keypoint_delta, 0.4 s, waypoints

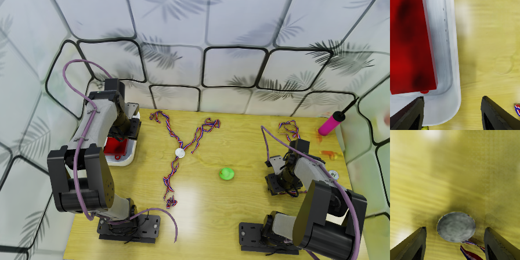R 313 859 241, 0 100 1, 97 0 23, 51. L -222 752 394, 2 99 11, 99 0 -13, 51. Camera 879, 1 87 49, 100 -2 0

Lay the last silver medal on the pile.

R500506500496501499505500499 L448467498508500496501501510
